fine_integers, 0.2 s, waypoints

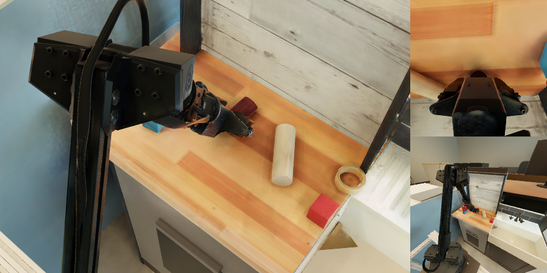R 387 127 20, 57 -3 -82, 6 100 0, 47. Camera 9 -132 657, 43 35 -83, 64 -77 0
38697,12729,1992,715,25274,-179,4712

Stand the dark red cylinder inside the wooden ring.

38733,12746,2016,717,25263,-172,4291
